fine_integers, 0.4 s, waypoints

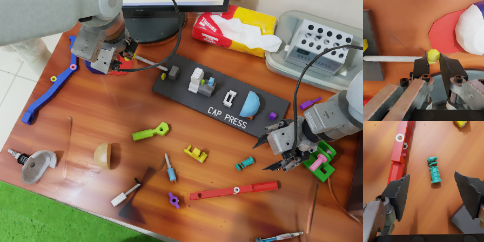R 448 -115 81, -31 40 -86, 78 62 0, 51. L 596 270 61, 16 -1 -99, 11 99 1, 14. Camera 240 4 842, 29 10 -95, 32 -95 0
44755,-11463,8115,-11538,-23846,-3136,5098,59582,26976,6143,1609,29723,6,1359

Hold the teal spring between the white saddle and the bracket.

44589,-9998,5060,-9704,-24542,-2674,5030,59574,26951,6135,1614,29724,6,0
